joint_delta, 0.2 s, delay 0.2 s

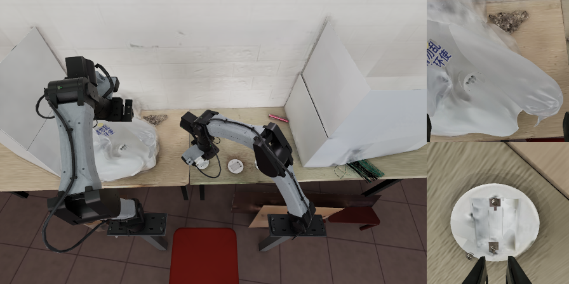R joints 53 129 108 -67 0 -80, 269 54 41, 2 2 -100, 74 67 2, 17. L joints 12 76 98 -83 6 10, 274 341 306, 49 0 -87, 1 -100 1, 98. Camera -186 41 867, 54 -2 -84, 0 -100 3

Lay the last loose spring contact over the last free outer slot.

R499512509497501502499
